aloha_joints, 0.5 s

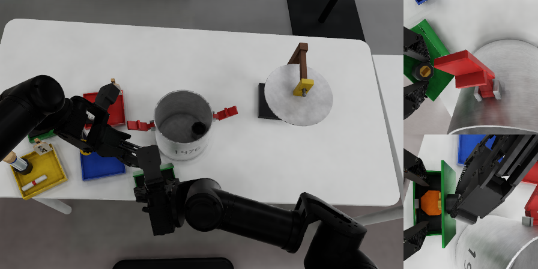R joints -35 -18 76 -98 -99 27 -75, 375 64 39, 43 10 -90, 22 -97 0, 57. L joints -64 31 -86 -53 121 71 -1, 419 79 84, -19 -64 -75, -11 -75 66, 28. Camera 168 21 962, 36 -9 -93, -2 -100 8
[-1.125, 0.539, -1.504, -0.927, 2.111, 1.240, -0.016, 0.33, -0.619, -0.315, 1.318, -1.703, -1.731, 0.477, -1.303, 0.67]

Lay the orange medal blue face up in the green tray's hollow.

[-1.126, 0.539, -1.504, -0.927, 2.111, 1.240, -0.015, 0.00, -0.620, -0.302, 1.335, -1.653, -1.693, 0.475, -1.250, 0.66]
